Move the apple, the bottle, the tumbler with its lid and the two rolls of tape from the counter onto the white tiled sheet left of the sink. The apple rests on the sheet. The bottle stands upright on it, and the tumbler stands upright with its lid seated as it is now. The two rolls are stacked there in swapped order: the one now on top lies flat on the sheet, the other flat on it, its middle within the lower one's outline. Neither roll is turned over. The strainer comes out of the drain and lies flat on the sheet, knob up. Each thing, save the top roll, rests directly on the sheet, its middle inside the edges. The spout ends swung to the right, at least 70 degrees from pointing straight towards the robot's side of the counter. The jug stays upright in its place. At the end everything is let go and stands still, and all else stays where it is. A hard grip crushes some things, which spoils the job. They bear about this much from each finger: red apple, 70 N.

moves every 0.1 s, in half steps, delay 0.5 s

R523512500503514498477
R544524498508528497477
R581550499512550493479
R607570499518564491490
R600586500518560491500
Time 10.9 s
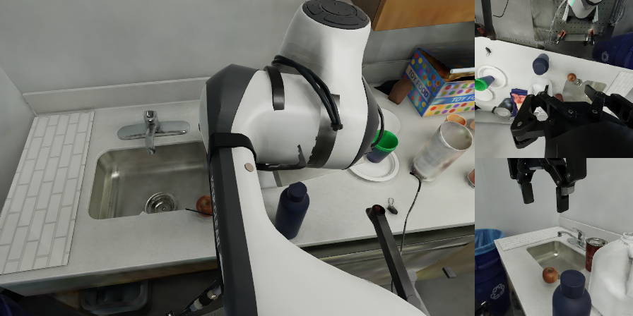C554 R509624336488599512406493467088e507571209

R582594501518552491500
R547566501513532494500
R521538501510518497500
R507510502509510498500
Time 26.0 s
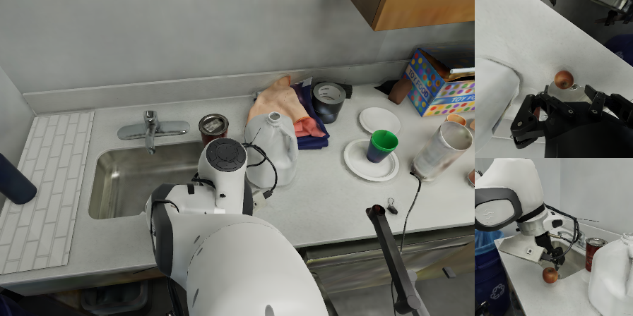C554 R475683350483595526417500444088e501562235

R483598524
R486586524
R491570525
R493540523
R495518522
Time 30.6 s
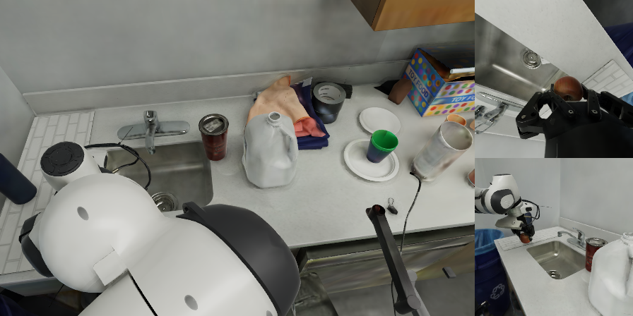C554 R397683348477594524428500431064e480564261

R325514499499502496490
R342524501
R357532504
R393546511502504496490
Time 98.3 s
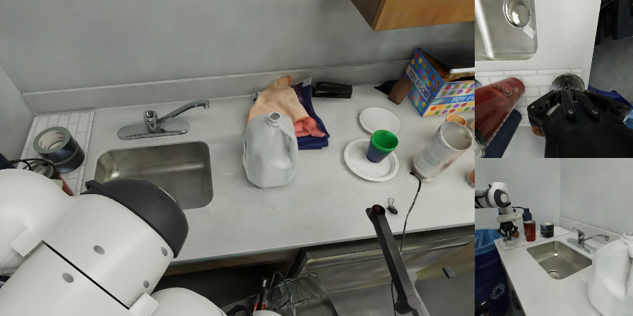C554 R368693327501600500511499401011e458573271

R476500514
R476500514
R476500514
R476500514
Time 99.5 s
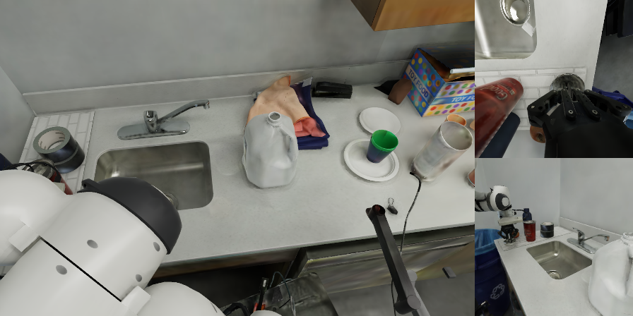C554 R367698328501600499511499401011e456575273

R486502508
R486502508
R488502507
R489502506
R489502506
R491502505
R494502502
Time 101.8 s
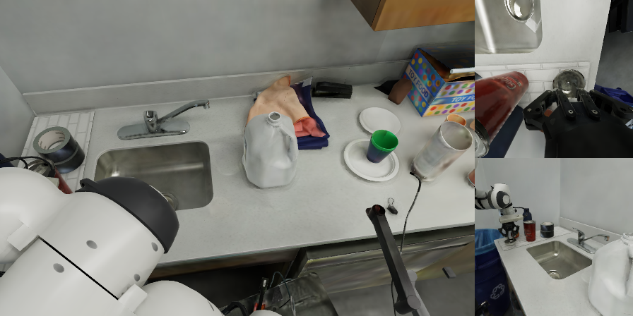C554 R363695330499600501511501401030e455576274

R580414482493496498500
R561448477493496498500
R541476475492494499500
R528494475492494499500
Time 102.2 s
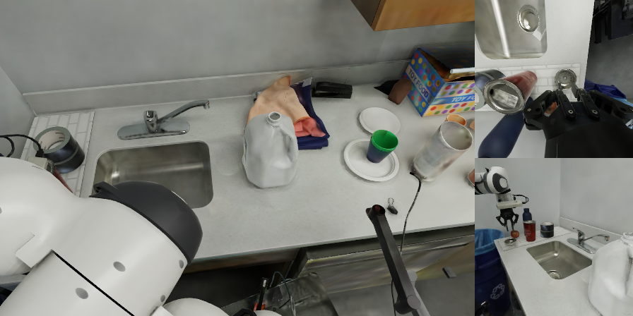C554 R367673332499600503509503400030e463570268

R523502477492494499500
R521502478493496501500
R519500479493496501500
R518498481493496501500
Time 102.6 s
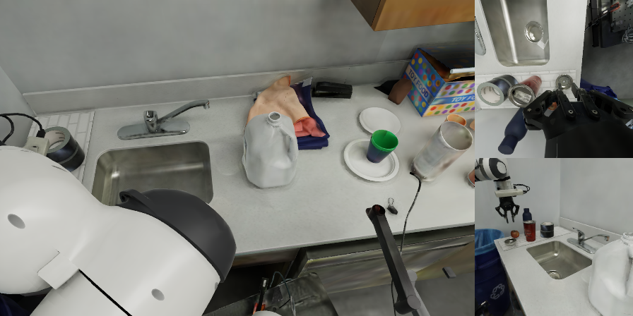C554 R375660333500600503509503400030e470566263

R518496481493496501500
R518496481493496501500
R518496481493496501500
R518496481493496501500
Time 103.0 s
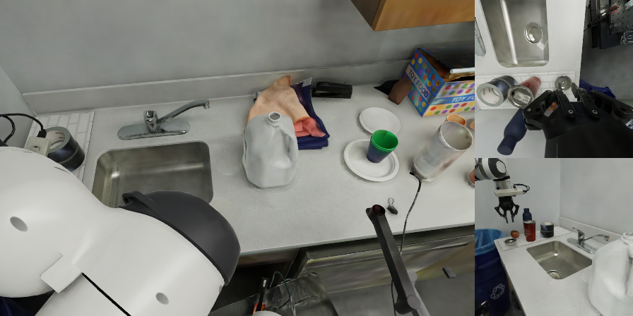C554 R376660332501600503509503400030e471566263

R518496481493496501500
R518496483494496499500
R513496487
R508496491
R502500493
R501500494
R501500494
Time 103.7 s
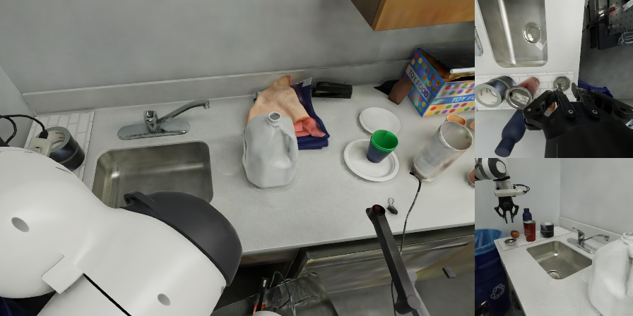C554 R377660331500600501510501400030e472566262

R499500496
R499500496
R499500496
R499500496
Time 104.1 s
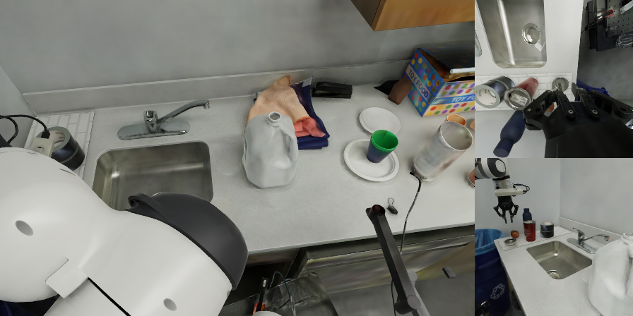C554 R379659330501600500511500401030e473565262

R499500496
hold
R500500497498500501540
R500500497498500501540
R500500500500500500540
R501500502500500500540
R500500500500500500536
R501500502500500500527
R501500502500500500518
R501500502500500500509
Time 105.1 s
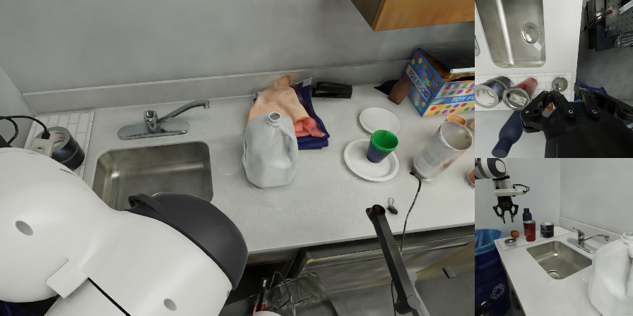C554 R378660330500600499511499401047e473565262

hold
hold
hold
hold
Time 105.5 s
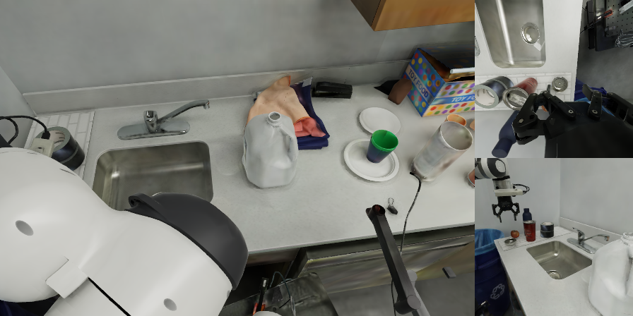C554 R378660330500600499511499401084e473565262

hold
hold
hold
hold
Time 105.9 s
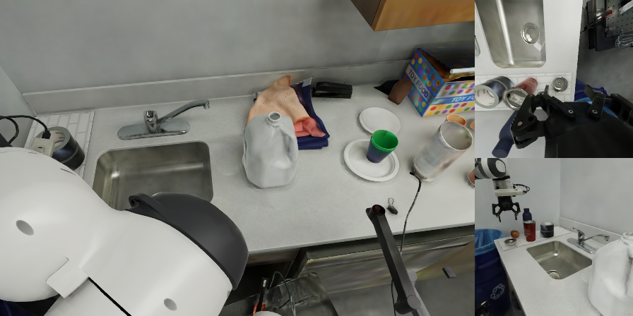C554 R379660330500600499511499401088e473565262

hold
hold
hold
hold
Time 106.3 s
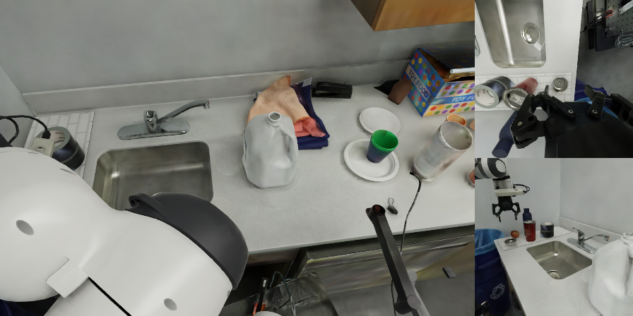C554 R379660330500600499511499401088e473565262

hold
hold
hold
hold
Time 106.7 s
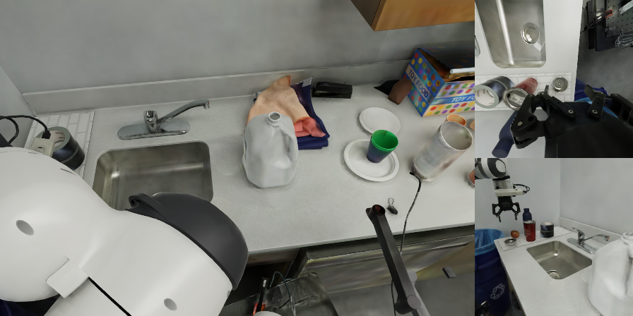C554 R379660330500600499511499401088e473565262

done
